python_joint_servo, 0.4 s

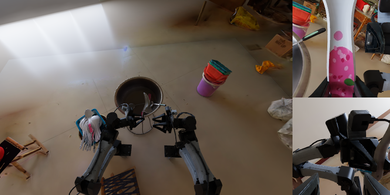R joints 14 30 24 20 -76 41, 108 -35 692, -1 100 6, 89 4 -46, 51. L joints -15 27 23 -4 56 -22, 155 44 640, 32 -95 -6, -83 -31 46, 25. Camera -133 8 1352, 52 2 -85, 3 -100 0
right.servo_j([0.251, 0.530, 0.426, 0.349, -1.329, 0.723])
right.gripper.move(0.051)
left.servo_j([-0.254, 0.463, 0.407, -0.061, 0.986, -0.382])
left.gripper.move(0.025)

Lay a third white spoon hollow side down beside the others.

right.servo_j([0.119, 0.649, 0.402, 0.991, -1.372, 1.031])
right.gripper.move(0.052)
left.servo_j([-0.426, 0.517, 0.351, 0.395, 1.016, -0.480])
left.gripper.move(0.000)
